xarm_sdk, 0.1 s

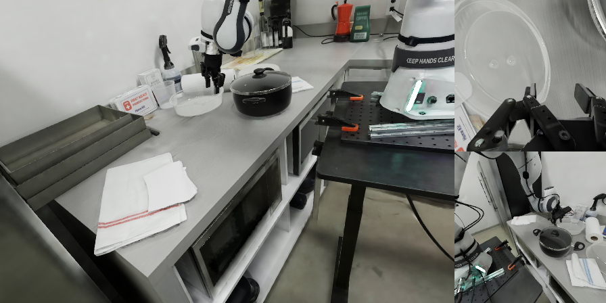R 671 -119 110, 31 -12 -94, -85 41 -33, 55. Camera 117 724 439, 46 -71 -54, -88 -44 -17
arm.set_servo_cartesian([671.5, -118.6, 110.3, -160.5, 1.3, -115.2])
arm.set_gripper_position(527)

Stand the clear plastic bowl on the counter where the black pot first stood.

arm.set_servo_cartesian([677.3, -123.5, 90.9, -160.3, 0.1, -114.8])
arm.set_gripper_position(528)
